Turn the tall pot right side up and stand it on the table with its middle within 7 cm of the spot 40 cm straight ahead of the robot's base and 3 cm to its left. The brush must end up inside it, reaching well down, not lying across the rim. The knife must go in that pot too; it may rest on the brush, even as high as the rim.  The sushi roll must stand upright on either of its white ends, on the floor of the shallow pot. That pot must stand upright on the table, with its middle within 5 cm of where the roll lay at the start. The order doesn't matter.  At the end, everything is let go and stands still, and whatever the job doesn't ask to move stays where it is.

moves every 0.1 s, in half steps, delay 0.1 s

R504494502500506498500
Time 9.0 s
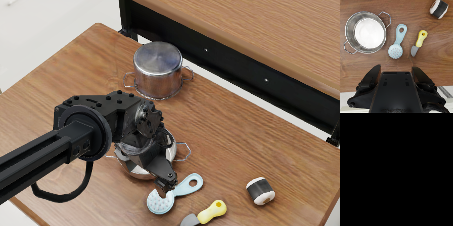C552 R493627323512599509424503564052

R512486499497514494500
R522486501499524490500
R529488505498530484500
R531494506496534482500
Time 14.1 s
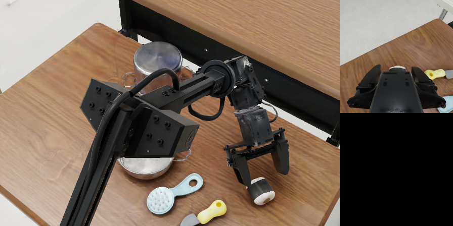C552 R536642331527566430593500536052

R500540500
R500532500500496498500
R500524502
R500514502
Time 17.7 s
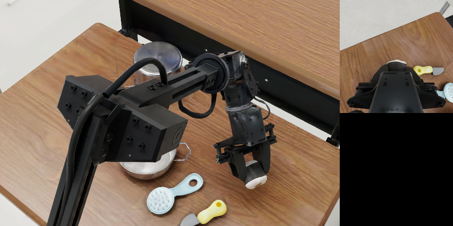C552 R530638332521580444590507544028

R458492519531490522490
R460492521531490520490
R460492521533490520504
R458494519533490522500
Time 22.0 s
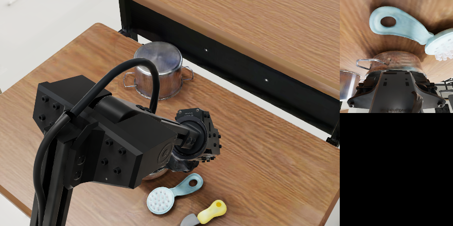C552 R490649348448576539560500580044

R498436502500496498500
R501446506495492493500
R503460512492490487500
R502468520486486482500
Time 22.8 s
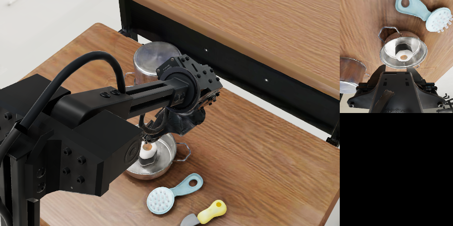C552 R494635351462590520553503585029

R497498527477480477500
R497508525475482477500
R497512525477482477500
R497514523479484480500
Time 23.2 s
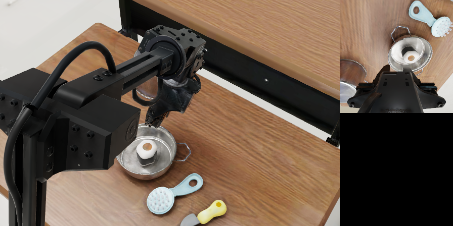C552 R495635356477597502544509589021

R496516517484486484500
R495512513486490486500
R495508509489494491500
R495506507493494495500
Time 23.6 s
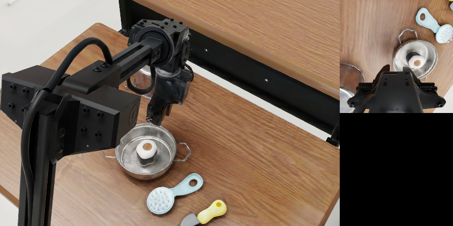C552 R496639358487599490539514591021

R497508506493494493500
R497510504493496493500
R497510504493496493500
R497506504495496495500
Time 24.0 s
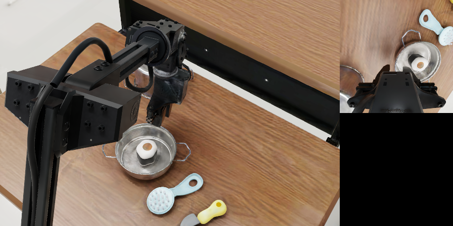C552 R496641359491599486536516592021

R495500505
R496496502
R494494501
R494494501
R496496502
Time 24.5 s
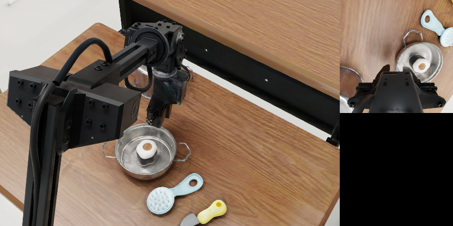C552 R496642360492599485536517592021

R496496502
R498496500
hold
hold
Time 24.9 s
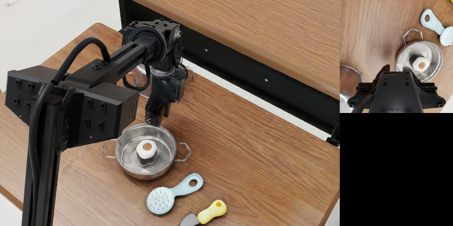C552 R495642360493599484535517592021

R498514498
R495530495498498502500
R495536495
R495544493
R495534495
R496524497
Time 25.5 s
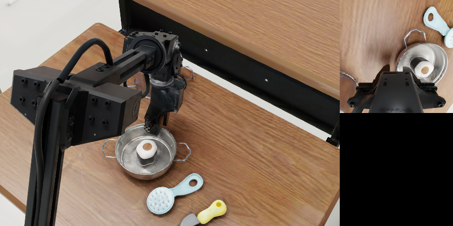C552 R495647359493598483535519592021

R496518498
R498514498
R498510498500500502479
R498508500500500502479
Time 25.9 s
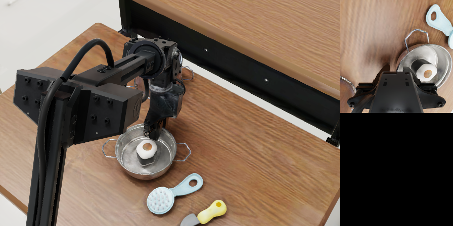C552 R494650359493598483535519592014

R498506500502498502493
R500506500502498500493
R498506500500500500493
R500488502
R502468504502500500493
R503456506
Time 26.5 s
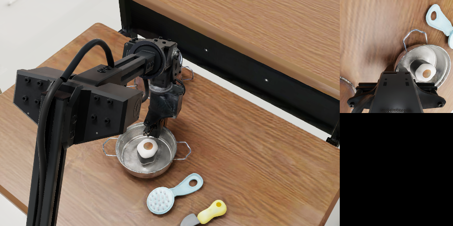C552 R494650359493598483535519592008

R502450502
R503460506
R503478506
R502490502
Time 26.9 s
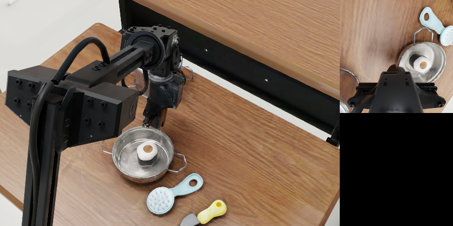C552 R494644359493598483536518592000

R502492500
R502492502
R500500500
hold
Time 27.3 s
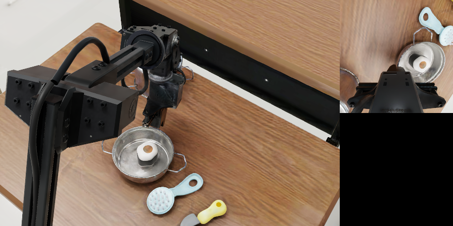C552 R494644359493598483536519592000

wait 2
R498500498500496500520
R495502495500492500520
R494502497500492500514
R493502495500492500500
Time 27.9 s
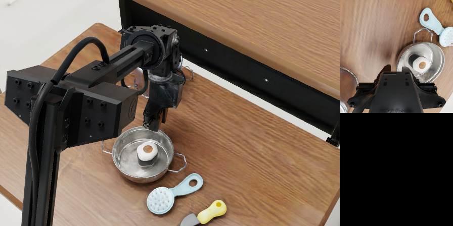C552 R494644358492598482533519592018

R496502497502494498500
R498502496
hold
hold
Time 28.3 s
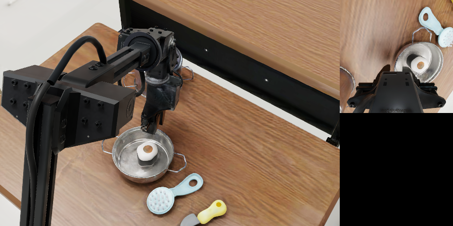C552 R493644358493598482531519593019

R498512500
R498522498500498500500
R498524496
R498516496
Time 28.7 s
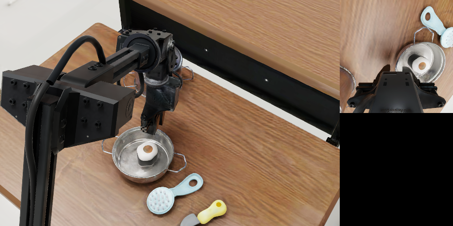C552 R493645358494598484531517594019

R498518496
R498518496
R497520494
R497518494
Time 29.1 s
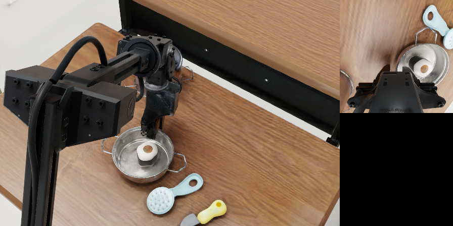C552 R493648358494598484531517594019

R498516496
R498514498
R500510498498498500480
R498508498498498500480
